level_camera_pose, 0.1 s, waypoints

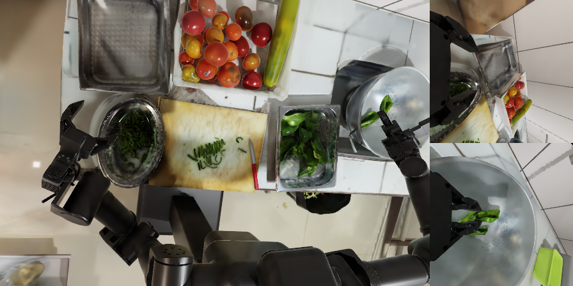R 992 1001 -27, 37 81 46, 67 11 -73, 29. L -105 922 1, 42 59 69, 86 -2 -51, 103. Camera 1195, 25 96 -12, 97 -25 0
R748750243537581546567511427029 L474731250542559569586498449103

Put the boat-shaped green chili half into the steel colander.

R751758243535581547572508431024
